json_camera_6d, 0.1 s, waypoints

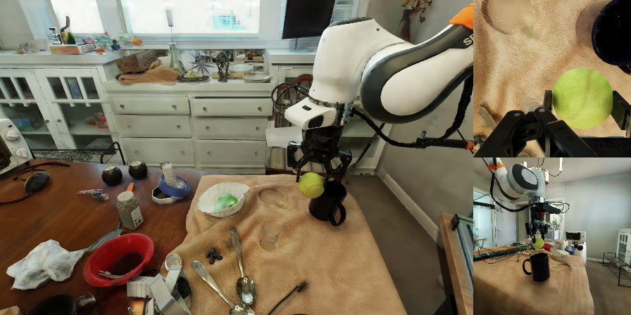R 185 59 570, -1 83 56, 94 21 -29, 61. Camera 511, -1 -86 -51
{"arm": {"position": [0.185, 0.059, 0.570], "rotation": [0.354, -0.516, 0.780, 0.935, 0.208, -0.287], "gripper": 0.061}}

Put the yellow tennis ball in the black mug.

{"arm": {"position": [0.264, 0.030, 0.590], "rotation": [0.337, -0.534, 0.775, 0.940, 0.238, -0.245], "gripper": 0.021}}
